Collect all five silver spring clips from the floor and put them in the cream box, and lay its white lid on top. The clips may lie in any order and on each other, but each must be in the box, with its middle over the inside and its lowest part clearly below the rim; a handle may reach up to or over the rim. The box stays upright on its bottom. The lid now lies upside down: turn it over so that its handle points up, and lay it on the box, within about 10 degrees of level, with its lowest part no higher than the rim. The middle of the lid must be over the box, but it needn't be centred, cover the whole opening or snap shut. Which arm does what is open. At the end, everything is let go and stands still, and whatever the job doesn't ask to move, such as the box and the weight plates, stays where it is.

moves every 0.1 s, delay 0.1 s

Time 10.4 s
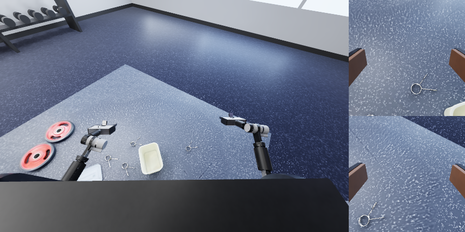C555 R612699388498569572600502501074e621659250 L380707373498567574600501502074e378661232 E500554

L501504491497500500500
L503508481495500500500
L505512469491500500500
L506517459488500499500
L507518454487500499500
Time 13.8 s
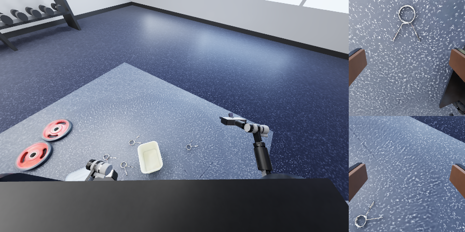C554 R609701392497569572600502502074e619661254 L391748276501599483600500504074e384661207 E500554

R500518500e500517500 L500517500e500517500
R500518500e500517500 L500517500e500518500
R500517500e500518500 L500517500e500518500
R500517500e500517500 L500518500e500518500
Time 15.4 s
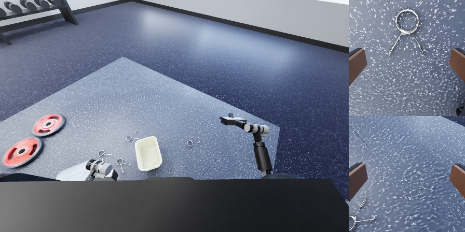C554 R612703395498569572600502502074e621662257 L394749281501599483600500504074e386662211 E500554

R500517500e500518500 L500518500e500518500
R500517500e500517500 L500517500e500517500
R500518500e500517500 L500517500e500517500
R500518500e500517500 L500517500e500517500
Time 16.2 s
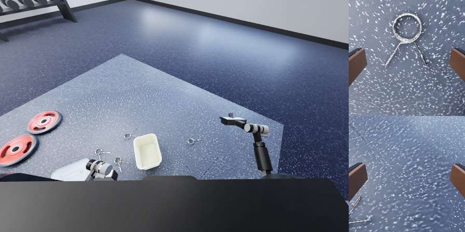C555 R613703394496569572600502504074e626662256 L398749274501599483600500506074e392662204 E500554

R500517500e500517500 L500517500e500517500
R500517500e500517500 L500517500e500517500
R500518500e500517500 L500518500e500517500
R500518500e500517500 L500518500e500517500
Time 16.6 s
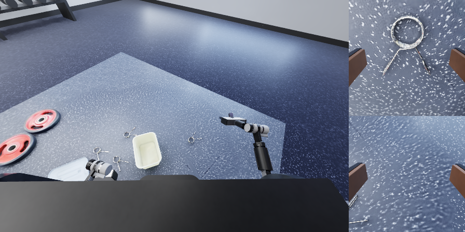C555 R610704391497569572600502502074e619664252 L392751275501599483600500504074e385663206 E500554

R500517500e500517500 L500517500e500518500
R500517500e500518500 L500517500e500518500
R500517500e500518500 L500517500e500518500
R500517500e500517500 L500517500e500517500
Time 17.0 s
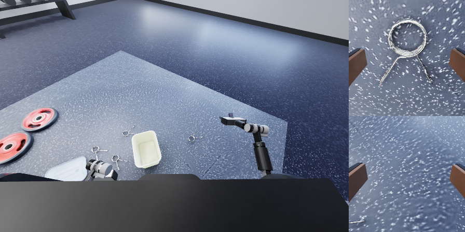C554 R613702394496569572600502503074e624662256 L397749276501599483600500506074e390662206 E500554

R500517500e500517500 L500518500e500517501
R500512500e500511500 L500512500e500511501
R500506500e500505500 L500505500e500505501
R500503500e500503500 L500502501e500503500
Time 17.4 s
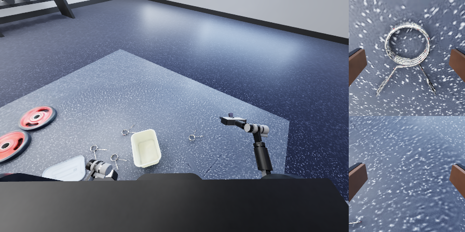C554 R613699394498569572600502502074e622658255 L395746279501599483600500504074e387658209 E500554

R500503500e500504500 L500503501e500504500
R499503500e500505500 L500503500e500505500
R499503500e500506500 L500503500e500506499
R500503500e500505500 L500504500e500505500
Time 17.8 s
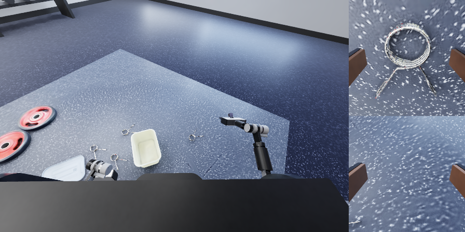C554 R613699394497569572600502502074e622659255 L395746279501599483600500504074e387658209 E500554

R500502500e500504500 L500502500e500504500
R500503500e500505500 L500502500e500505500
R500503500e501506500 L500503500e500506500
R500503500e500504500 L500504500e500504500
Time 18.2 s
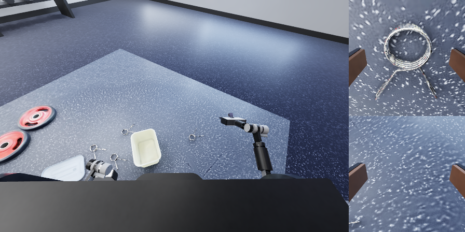C554 R612703394497569572600502503074e623662256 L396750278501599483600500505074e389662208 E500554

R500503500e500503500 L500503500e500503500
R500503500e500504500 L500503500e500504500
R500503500e500505500 L500502500e500505500
R500503500e501506500 L500502500e500506500
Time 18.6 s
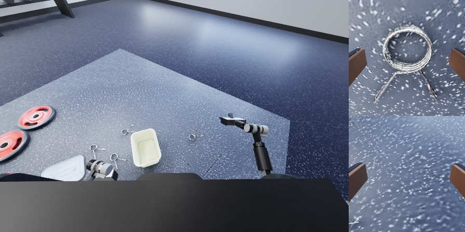C554 R612704394497569572600502503074e623663256 L396750277501599483600500505074e389662208 E500554

R500503500e500504500 L500504500e500504500
R500502500e500503500 L500502500e500503500
Re500503500 Le500503500
Re500503500 Le500503500
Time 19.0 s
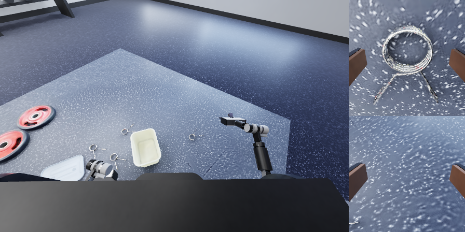C554 R612703394497569572600502503074e623662256 L396750277501599483600500505074e388662207 E500554

Re500503500 Le500503500
Re501503500 Le500503500
Re501503500 Le500503500
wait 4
L500507496
L500512493
L499513494
L499514496
L500513497
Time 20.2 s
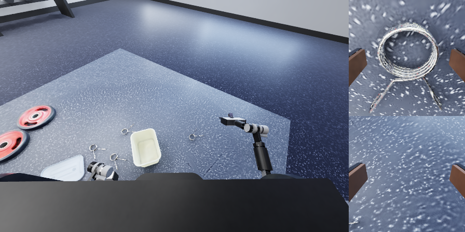C554 R612703394497569572600502503074e623662256 L396755275501599483600500505074e388662207 E500554

L500511497
L500506499500500500460
L500501500500500500460
L500500500500500500460
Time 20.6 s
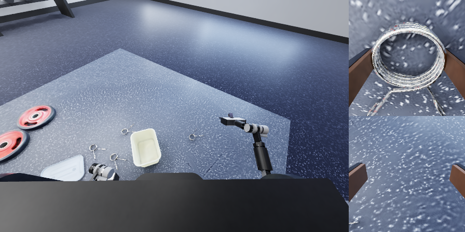C554 R612703394497569572600502503074e623662256 L396758275501599483600500505058e388662207 E500554

L500500500500500500460
L500501500500500500460
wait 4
L500487500
L501475501
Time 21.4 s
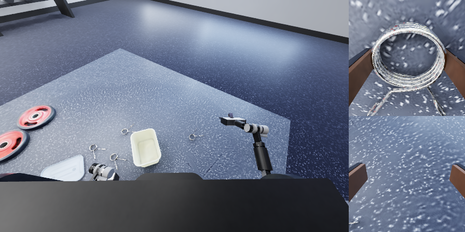C554 R612703394497569572600502503074e623662256 L395756275501599483600500505058e389662207 E500554

L510469512500498499490
L518464522500497499490
L522465529501497500490
L524467532502496500490
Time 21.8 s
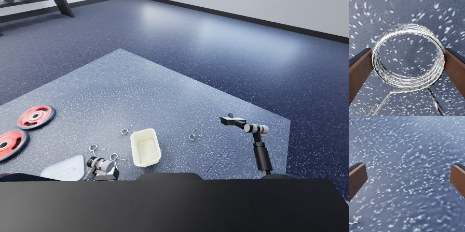C554 R612703394497569572600502503074e623662256 L402741282502598482600500509059e394663213 E500554

L525467533502496500490
L526468533501496500490
L526468534501496500490e512503536
L526468534501496500490e507502538
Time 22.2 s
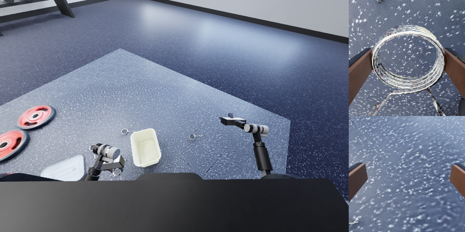C554 R612703394497569572600502503074e623662256 L413726297503599484599500516059e403664226 E500554

L526472535502497500490
L529475537502496499490
L530479538501496499490
L530483539501496500490e506495545
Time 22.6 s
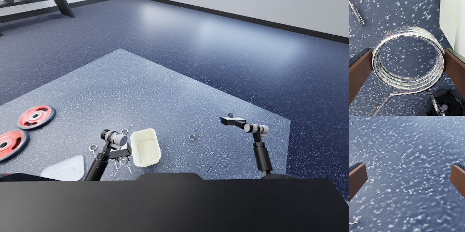C554 R612703394497569572600502503074e623662256 L425715312504599486598499522059e409663244 E500554

L531487540501496500490e500493546
L530490541501497501490
L532493541501496500490
L533495541501496500490e504486544
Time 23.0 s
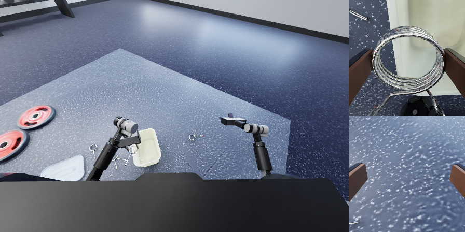C554 R612703394497569572600502503074e623662256 L438711330505599487596499529059e413659262 E500554

L530507538500497500490e495487542
L524519536501497500490
L515534520
L506546507e486498512
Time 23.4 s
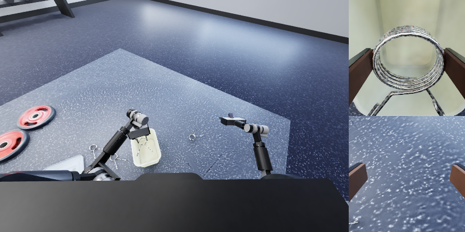C554 R613703394497569572600502503074e623662256 L449720345506599489594498533059e413654276 E500554

L500550501e481500512
L497551500
L499546499
L499541499
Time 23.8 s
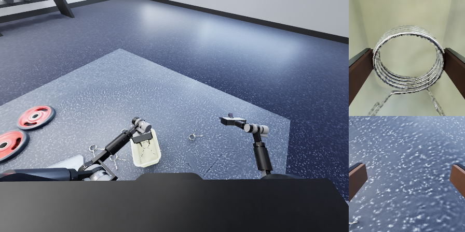C554 R612703394497569572600502503074e623662256 L449742345505599488594499533059e409653280 E500554

L499530499e494495513
L499520499e492495513
L498516501
L499514500
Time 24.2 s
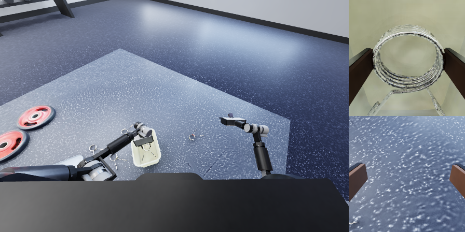C554 R612703394497569572600502503074e623662256 L449752345505599488594499533059e408651283 E500554

L500507500500501500516
L500501500500501500516e498498504
L500500500500500500509
hold
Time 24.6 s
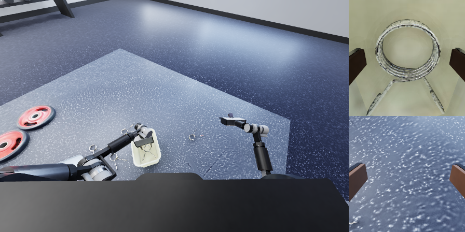C554 R612703394497569572600502503074e623662256 L449754345505599488595499533075e408651284 E500554

hold
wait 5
L500489500
L500477500
L501465500
